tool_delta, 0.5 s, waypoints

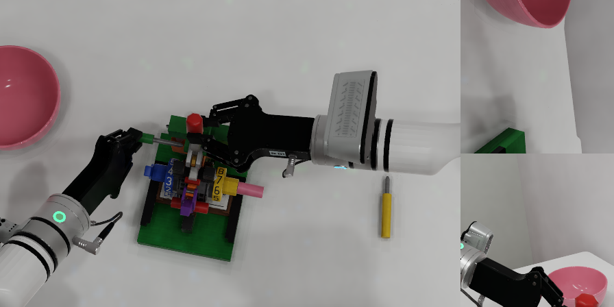R -36 845 295, -95 25 17, 20 11 97, 18. L -120 900 301, 42 48 77, 10 -87 49, 11. Camera 1035, 0 95 30, 100 0 0

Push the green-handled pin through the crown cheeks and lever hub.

R500502499500501500482 L501501500500500500489
